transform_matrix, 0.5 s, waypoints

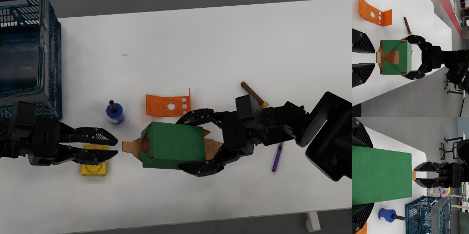R 410 -17 115, 3 91 -41, 100 -3 0, 81. L 414 126 145, -5 -90 -42, -100 5 0, 17. Camera 146 19 905, 39 -4 -92, -11 -99 0
right matrix: 0.018 0.999 0.029 0.410 0.413 -0.034 0.910 -0.017 0.911 -0.004 -0.413 0.115; gripper: 0.081
left matrix: -0.018 -0.999 -0.047 0.414 -0.423 0.050 -0.905 0.126 0.906 0.004 -0.423 0.145; gripper: 0.017

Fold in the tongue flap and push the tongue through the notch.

right matrix: 0.019 0.999 0.029 0.410 0.414 -0.034 0.910 -0.017 0.910 -0.005 -0.414 0.115; gripper: 0.066
left matrix: -0.006 -0.999 -0.034 0.414 -0.427 0.033 -0.904 0.103 0.904 0.009 -0.426 0.125; gripper: 0.000
